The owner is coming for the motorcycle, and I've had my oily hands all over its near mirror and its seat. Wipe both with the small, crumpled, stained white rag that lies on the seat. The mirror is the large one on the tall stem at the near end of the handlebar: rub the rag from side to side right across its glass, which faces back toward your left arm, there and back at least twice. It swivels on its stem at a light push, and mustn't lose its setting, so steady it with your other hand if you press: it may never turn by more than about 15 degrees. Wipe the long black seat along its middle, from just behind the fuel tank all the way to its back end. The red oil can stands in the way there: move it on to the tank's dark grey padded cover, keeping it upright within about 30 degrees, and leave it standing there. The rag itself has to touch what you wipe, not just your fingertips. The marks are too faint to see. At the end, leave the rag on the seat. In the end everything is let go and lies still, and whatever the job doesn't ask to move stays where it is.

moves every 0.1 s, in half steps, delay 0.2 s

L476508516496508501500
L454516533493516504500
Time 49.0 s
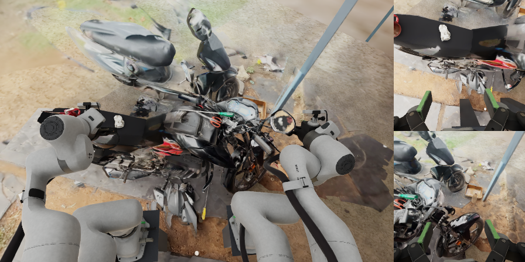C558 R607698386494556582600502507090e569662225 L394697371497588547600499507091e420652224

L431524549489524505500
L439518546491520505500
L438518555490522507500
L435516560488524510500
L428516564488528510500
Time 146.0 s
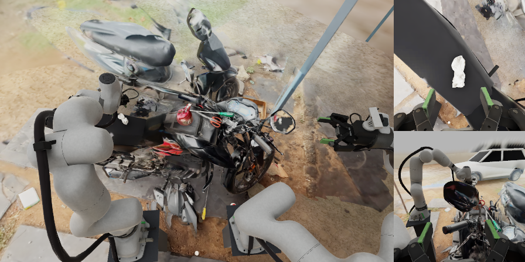C558 R609663355402505519519501598090e617677240 L381748439480596520572501570080e406634320

L504514501
L501510502
L499506503
L499502504
L499498504
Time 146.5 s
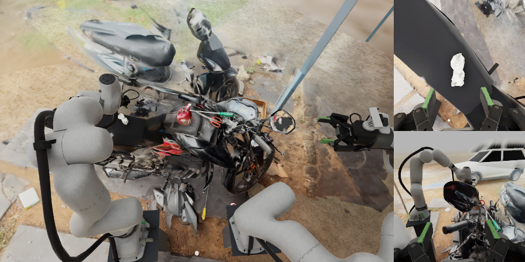C558 R609663355402505519519501598090e617677240 L382750438482597519572500569080e406634321

L500498506
L500498506
L500498506
L499498504
L499498504
hold
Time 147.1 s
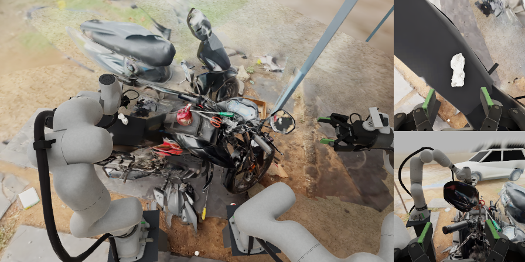C558 R609663355402505519519501598090e617677240 L382750439482596519572500569080e406634321

hold
hold
hold
hold
hold
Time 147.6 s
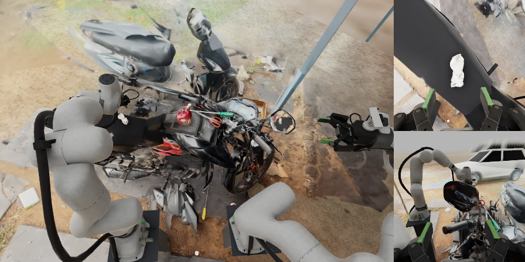C558 R609663355402505519519501598090e617677240 L382749439482596520572499569080e406634321

hold
hold
hold
hold
hold
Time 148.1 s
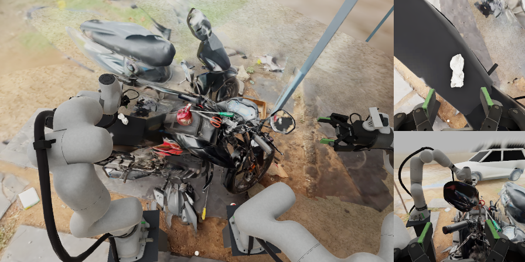C558 R609663355402505519519501598090e617677240 L382750439482596519572499569080e405634321

hold
hold
hold
hold
hold
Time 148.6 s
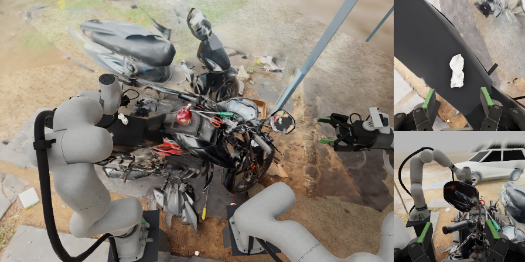C558 R609663355402505519519501598090e617677240 L381750439482596519572499569080e405634321

done
